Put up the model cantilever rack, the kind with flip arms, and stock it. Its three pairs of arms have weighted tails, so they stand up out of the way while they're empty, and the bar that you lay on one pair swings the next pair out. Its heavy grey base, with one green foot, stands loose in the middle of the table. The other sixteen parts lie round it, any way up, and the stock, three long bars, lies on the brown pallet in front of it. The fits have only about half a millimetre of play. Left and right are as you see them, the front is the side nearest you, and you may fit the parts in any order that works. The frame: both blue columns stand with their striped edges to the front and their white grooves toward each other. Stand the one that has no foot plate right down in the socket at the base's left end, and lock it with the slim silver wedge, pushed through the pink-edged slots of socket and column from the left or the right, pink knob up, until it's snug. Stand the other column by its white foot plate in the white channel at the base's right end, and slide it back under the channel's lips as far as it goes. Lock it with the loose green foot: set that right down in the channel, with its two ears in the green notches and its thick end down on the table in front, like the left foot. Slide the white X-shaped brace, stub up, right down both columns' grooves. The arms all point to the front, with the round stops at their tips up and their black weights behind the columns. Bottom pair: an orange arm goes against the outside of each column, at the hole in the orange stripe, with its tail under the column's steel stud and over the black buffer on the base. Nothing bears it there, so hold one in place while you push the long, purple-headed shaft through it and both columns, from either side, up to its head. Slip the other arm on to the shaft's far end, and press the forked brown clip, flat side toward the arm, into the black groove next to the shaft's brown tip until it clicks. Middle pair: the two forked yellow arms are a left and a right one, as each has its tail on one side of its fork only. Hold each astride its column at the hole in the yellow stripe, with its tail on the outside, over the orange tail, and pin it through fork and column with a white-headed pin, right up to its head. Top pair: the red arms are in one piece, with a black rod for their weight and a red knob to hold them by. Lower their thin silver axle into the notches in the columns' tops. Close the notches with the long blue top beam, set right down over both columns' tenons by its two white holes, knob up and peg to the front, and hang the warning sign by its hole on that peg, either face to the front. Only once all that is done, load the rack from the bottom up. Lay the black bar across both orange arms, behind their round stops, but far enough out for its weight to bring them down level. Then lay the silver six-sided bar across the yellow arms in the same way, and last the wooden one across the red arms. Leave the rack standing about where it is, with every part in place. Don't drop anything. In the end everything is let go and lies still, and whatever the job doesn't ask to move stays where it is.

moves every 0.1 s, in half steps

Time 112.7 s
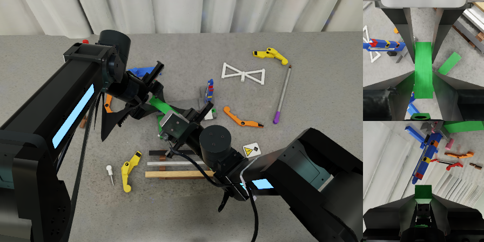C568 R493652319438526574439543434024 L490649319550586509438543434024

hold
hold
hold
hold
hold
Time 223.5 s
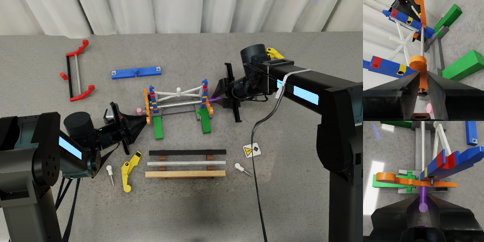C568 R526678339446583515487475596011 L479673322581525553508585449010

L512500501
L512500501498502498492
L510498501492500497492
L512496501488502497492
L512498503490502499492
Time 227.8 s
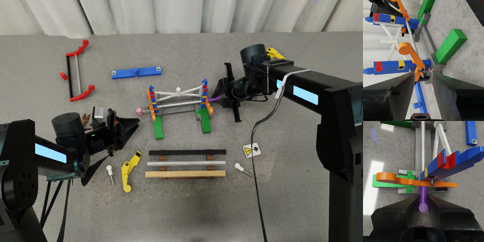C568 R526678339446583515487474596011 L471672317572541555475590465023

L467504505528502539500
L465506505528502541500
L465506505526502541500
L461504506526502541500
L459504506528502539500
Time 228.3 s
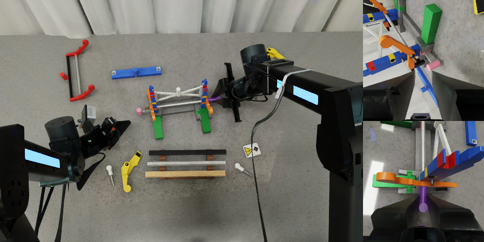C568 R526678339446583515487474596011 L463674317560550562448584483023

L459504506528502539500
L459500508530502539500
L455500510530502541500
L453500511530502541505
L453500511528502541505
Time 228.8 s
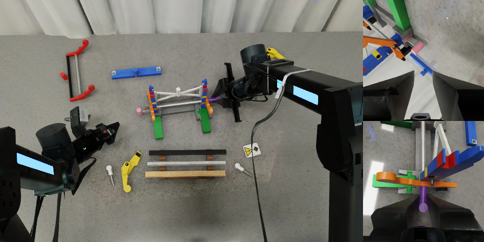C568 R526678339446583515487474596011 L455675317548552571427569499025

L451504509528502539500
L449508507526502539500
L449506507526502539500
L447504507528504541500
L445506507528504541500
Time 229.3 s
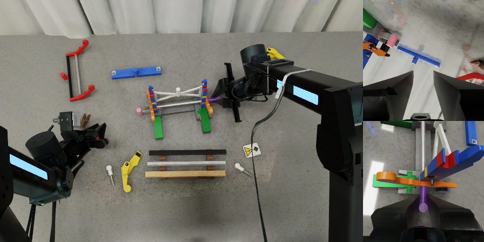C568 R526678339446583515487474596011 L442678318534549580410540514027

L441506508528502541500
L441506508528502539500
L461500508520502526500
L467500509516502522500
L469502509514502519500
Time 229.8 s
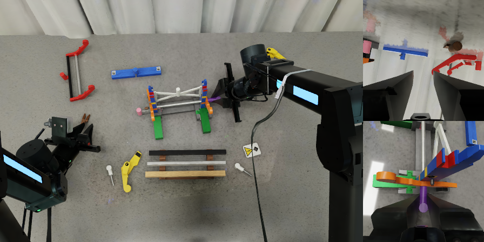C568 R526678339446583515487474596011 L432680319525543587403516520027

L465504505514502517500
L475500506511502513500
L481500506509502511500
L485502507507502509500
L485504505505500507500
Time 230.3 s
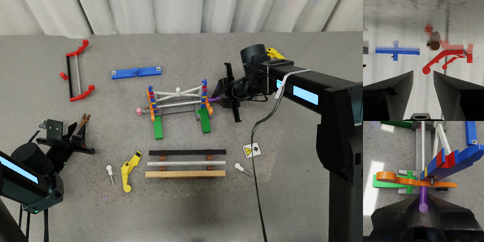C568 R526678339446583515487474596011 L426681320522539589403505522027

L486504503506500505500
L486504503506502505500
L485504505506502505500
L491502505
hold
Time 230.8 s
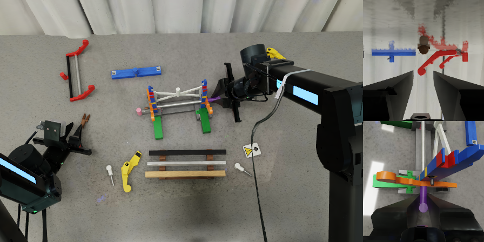C568 R526678339446583515487474596011 L423683321521538590403501523027

hold
hold
hold
L503510506
L505520511
L505520509
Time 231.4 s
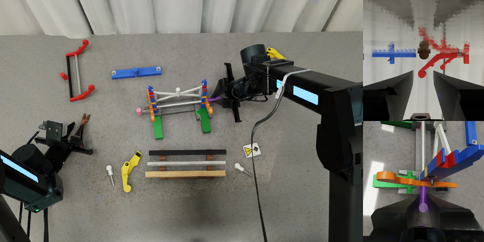C568 R526678339446583515487474596011 L423685322522537590403501524027

L503516508
L501514510
L503516508
L501514508
L501514508
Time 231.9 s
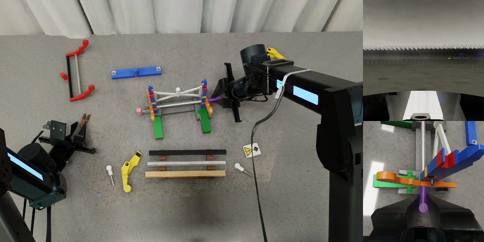C568 R526678339446583515487474596011 L424688323522537590403501524027

L501514508
L502512504
L502506502500498500473
L502502502500498500473
L502500502500498500487
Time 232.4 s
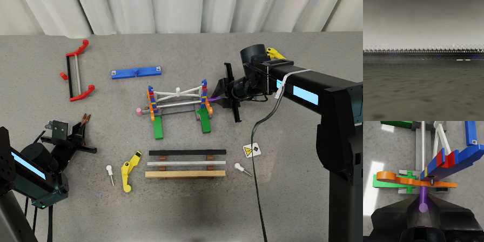C568 R526678339446583515487474596011 L424690324522537590403500523012

L500500502498498500489
L500500502498498500489
L500500500498498500489
hold
hold
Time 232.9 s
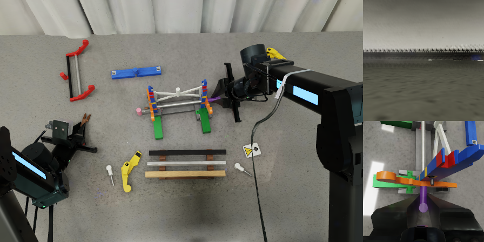C568 R526678339446583515487474596011 L424690324521537590403500523012

hold
hold
hold
hold
L502484500
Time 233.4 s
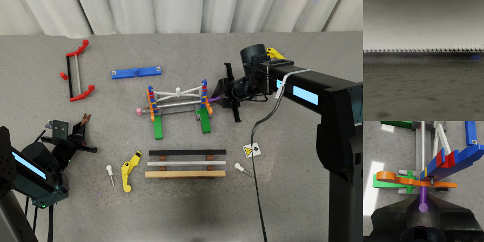C568 R526678339446583515487474596011 L424690324521538590402501522012

L504470500498498496490
L514464501497494488490
L522468500496492482490
L532472497491488473490
L534472497489484469490
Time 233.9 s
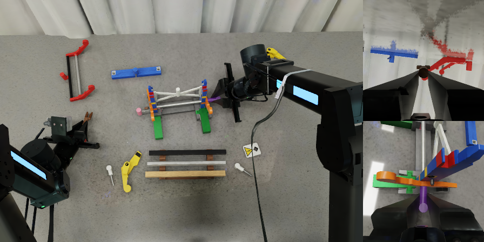C568 R526678339446583515487474596011 L428684323520540589402512516012

L536474500487482465490
L536476500487480465490
L536478498488480463490
L536480498488480463490
L536482498488480463490
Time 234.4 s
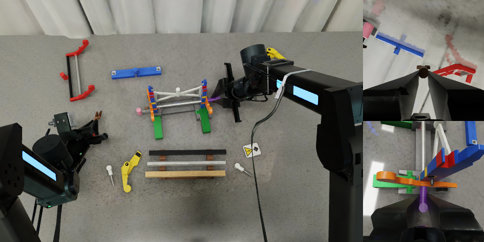C568 R526678339446583515487474596011 L438679322518546587409542497012

L536480500487480465490
L538482500487480465490
L538482500488480463490
L536484500486478462490
L536484500486478462490
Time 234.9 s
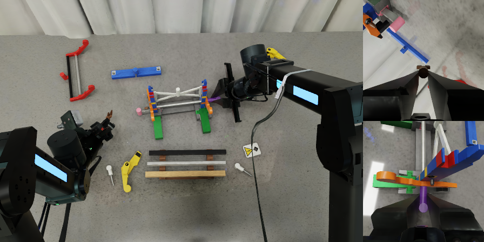C568 R526678339446583515487474596011 L447676321519551584425562479012

L536484500487480465490
L538486500487480465490
L536486500487478465490
L538486500488478463490
L536486502488478463490
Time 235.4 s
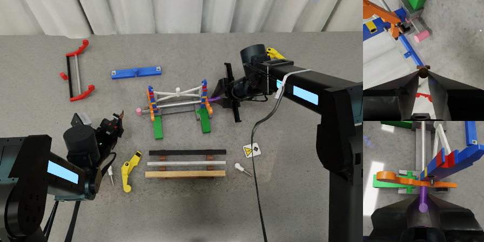C568 R526678339446583515487474596011 L458673320520555581452578459012

L538486502486480462490
L538486502485480464490
L538486504487480465490
L538486506487478465490
L535486507487480465490
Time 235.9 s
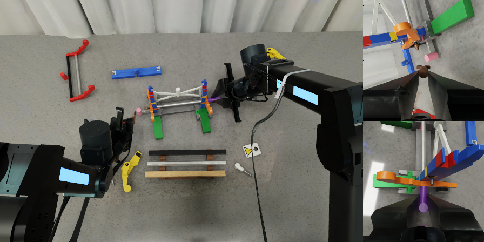C568 R526678339446583515487474596011 L468671319524559577482580443012

L523488508494486477490
L519492508496488482490
L519492510496488482490
L519490510496490483490
L513492509497490488490
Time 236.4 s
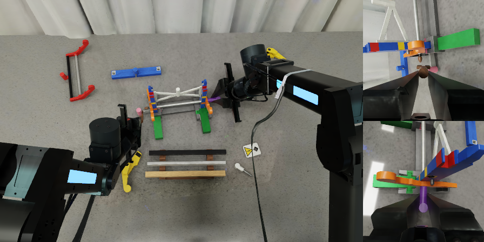C568 R526678339446583515487474596011 L473670320527560575500578437013

L511494511499492490490
L513494513499494490490
L513496513499494490490
L513502511497494492490
L507502509498496496490
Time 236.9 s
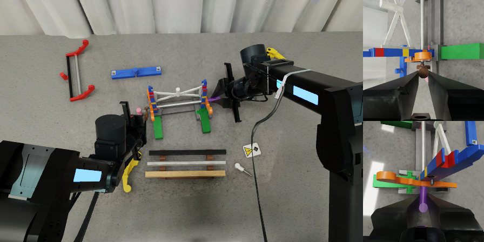C568 R526678339446583515487474596011 L476670321528560575509576436013

L501500506
L497500506
L497500506
L497500506
L498500504
hold
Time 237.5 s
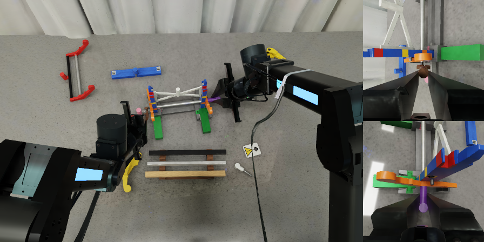C568 R526678339446583515487474596011 L476670322527560575509576435013

hold
hold
hold
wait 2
L499504506
L503510514500500498490
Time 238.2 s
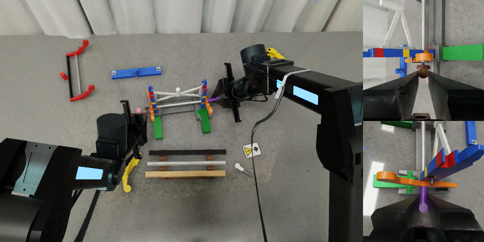C568 R526678339446583515487474596011 L476671323527560575509576436013

L501512514
L501508512
L501506508
L503506508
L501508506
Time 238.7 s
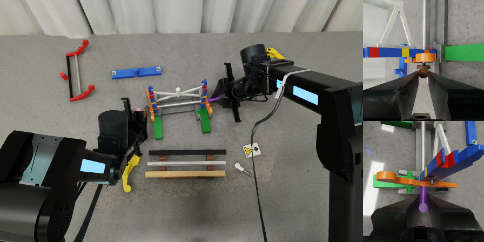C568 R526678339446583515487474596011 L476673326527560576510577436013

L503508506
L503508506
L503506506
L503506506
L503506506
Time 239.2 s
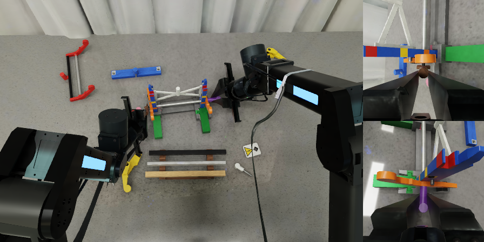C568 R526678339446583515488475596012 L476674327527559576510577437013

L503508506
L505510507
L505512507
L504514504
L504516502
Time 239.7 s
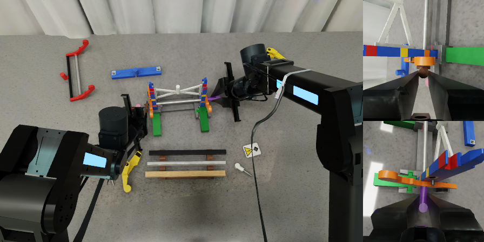C568 R526678340446582516488474596012 L476674329527558577510578438013

L504518502
L504518500
L504516496494502499490
L505516492494502499490
L505518492494502501490
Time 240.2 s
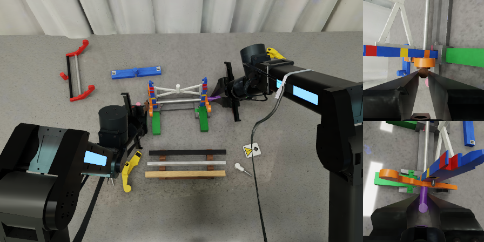C568 R526678340446582516488474596012 L476674330527557577510578439013

L505516492494502501490
L505516492494502501490
L505518492494502499490
L505518492494502499490
L505516492494502499490
L505516492492502501490
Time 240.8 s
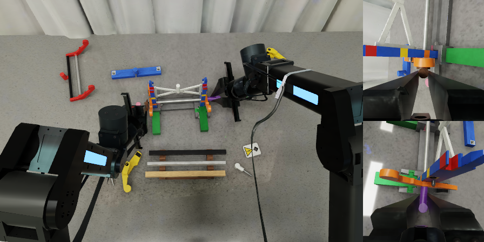C568 R526678340446582516487473596012 L476674331528557578510578439013

L505516492492502501490
L505518490492500499490
L505518490492500499490
L505516492492500499490
L503502488496500500490
L501490486500500500490
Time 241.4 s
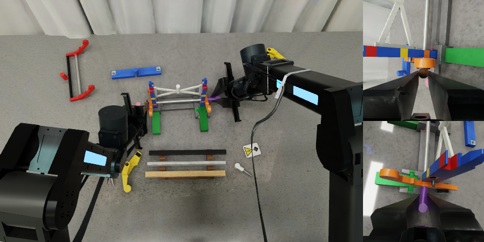C568 R526678340446582515487474596012 L476674330528557577510578439013

L504484480
L504482480
L505486488
L505492494
L504496496
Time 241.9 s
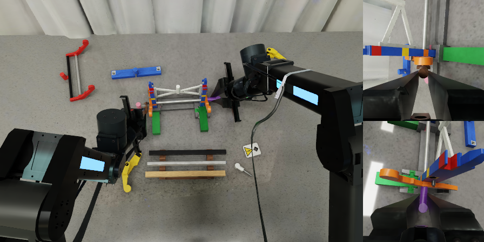C568 R526678340445582515487474596012 L476672327527557577510578439013

L504496498
L504496498
L504494498
L504496498
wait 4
L498502502496508502490
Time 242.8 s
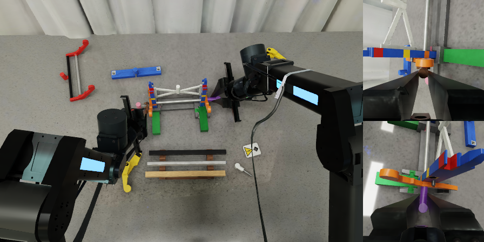C568 R526678340445582515487474596012 L476671327528557577510578438013

L497504506494516501490
L497506510496514502490
L499508510498508502490
L501512508
L499516506
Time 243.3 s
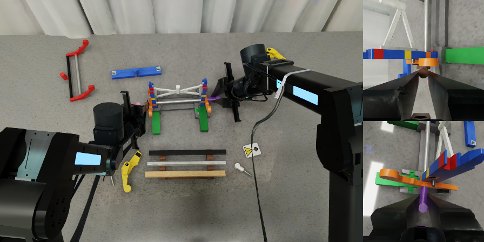C568 R526678340445582515487474596012 L476672329532559574506577436013

L497514508
L497512508
L499512508
L499512508
L501510508
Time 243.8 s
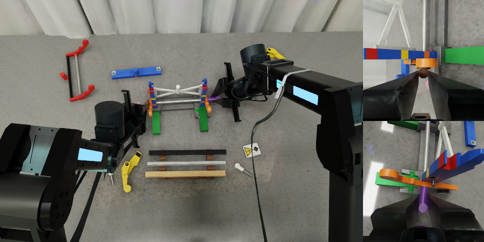C568 R526678340445582515487474596012 L476674331532559574506576436013

L501510508
L499510508
L499508510
L499510510
L499510510
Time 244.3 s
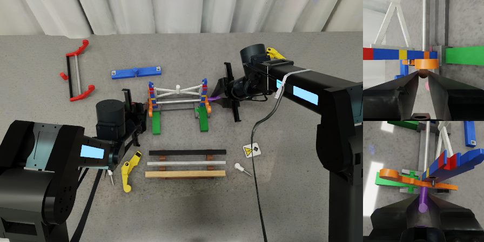C568 R526678340446582515487474596012 L476675332532560574506576436013

L499506506
L500506504
L500506504
L500504504
L500504502
L500506502
L500504502
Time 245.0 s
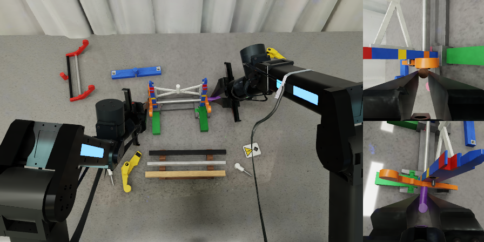C568 R526678340446583515488474596012 L476676333533559573505577436013

L500504502
L500504502
L500504502
L500504502
L500504502
L500504502
L500502502
L500500500
R500500500500500500514 L500500500500500500514
R500500500500500500508 L500502500500500500514
L500502500500500500511
R513504511500508496500
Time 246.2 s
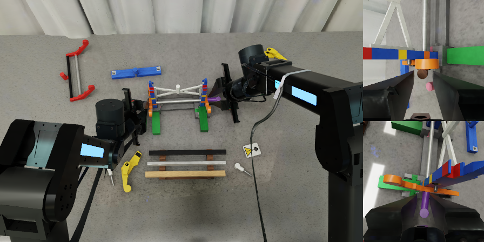C568 R524678338443581513484474595020 L476676333533559574505577436025

R515504512500508496500
R513504511500508496500
R513504509500506496500
R509502507
R506502505
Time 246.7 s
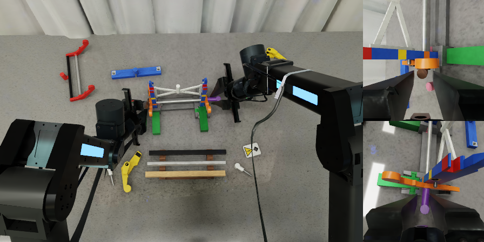C568 R525678339445582514487475596020 L476676333533559574505577436025

R502500504
hold
hold
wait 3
R510484497 L495490487
R520468496 L488480475
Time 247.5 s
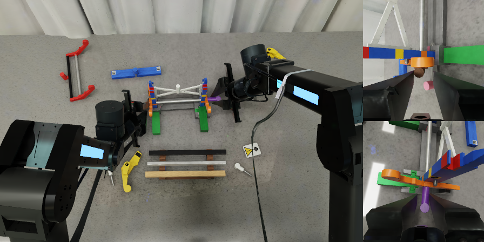C568 R527677339445583514488475596020 L475676331533560573505576435025

R525460488502494498500 L486472462500504504500
R522460482504488498500 L484470456497506510500
R517472468504476496500 L488482443490512519500
R516478459505466494500 L488492433485514527500
R514484455505458494500 L487502428483516532505
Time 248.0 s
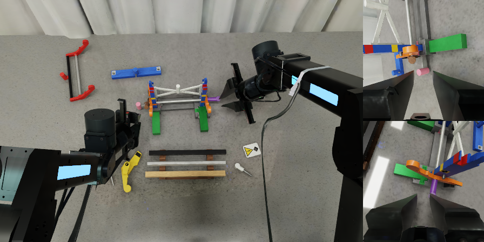C568 R532672333447584508473475593020 L472671319530568567492572431026

R515486453505456494500 L487508426481518534505
R513488453507454495500 L487510426480520536500
R512488455507452493500 L487510428480520536500
R512492457507452493505 L487512430480520536500
R512494457507452491505 L487512430480518536500
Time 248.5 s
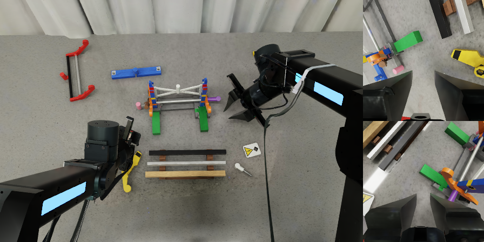C568 R535671323452587492442475577023 L470673302519583552463555425030

R510494457507452493500 L487512428478518536505
R508494459507452493500 L487512430478518536505
R508494461507452493500 L485514430480518536500
R508496461507452493500 L483514430480518536500
R508496463507454493500 L485514432480518536500
